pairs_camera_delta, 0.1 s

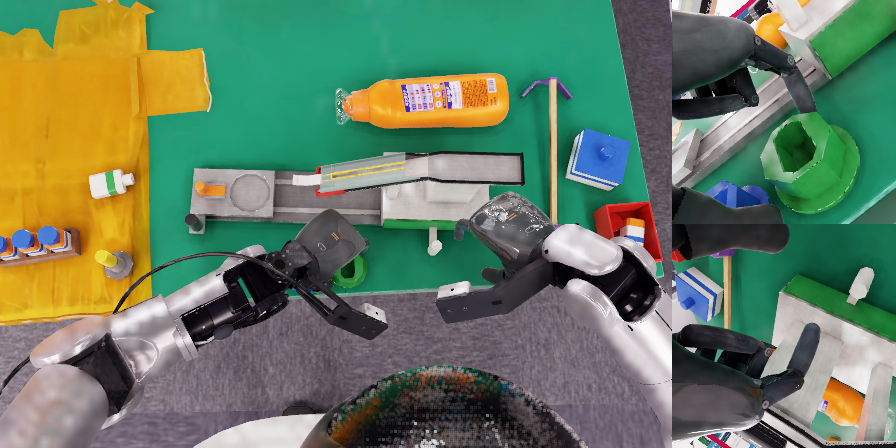R 201 42 868, -17 25 95, -55 -83 12, 54, tips 25 112 133, 35 139 156, 23 95 76, -2 102 77, -25 106 74. L 14 67 979, 3 21 98, -68 72 -14, 65, tips 51 -105 133, 50 -147 151, 20 -97 66, 0 -104 68, -17 -108 66. Camera 985, 0 -24 -97

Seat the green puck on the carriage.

R: grip=-2 thumb thumb_x=+0 thumb_y=-1 thumb_z=+1 index index_x=+0 index_y=+1 index_z=+0 middle middle_x=+0 middle_y=+0 middle_z=+0 ring ring_x=+0 ring_y=+0 ring_z=+0 | L: position x=+2 y=+2 z=+4 rotation rx=+0.0 ry=+0.0 rz=+0.0 grip=-19 thumb thumb_x=-1 thumb_y=-7 thumb_z=-5 index index_x=+0 index_y=+3 index_z=+0 ring ring_x=+0 ring_y=+0 ring_z=+0
